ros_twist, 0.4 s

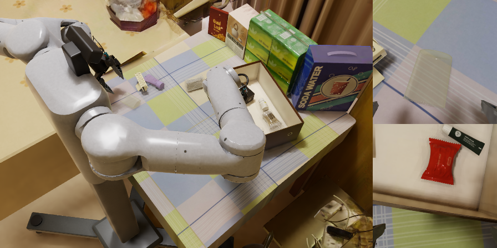R 456 -144 144, 27 -8 -96, -12 -99 6, 82. L 230 298 94, 29 -45 -85, -84 -54 0, 83. Camera -116 -616 1174, 35 45 -82, 80 -60 0

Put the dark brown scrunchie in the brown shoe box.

right_twist: {linear: {x: -0.235, y: 0.049, z: -0.093}, angular: {x: 0.10, y: -0.21, z: 0.45}}
right_gripper: {position: 0.083}
left_twist: {linear: {x: 0.000, y: 0.000, z: 0.000}, angular: {x: 0.00, y: 0.00, z: 0.00}}
left_gripper: {position: 0.083}
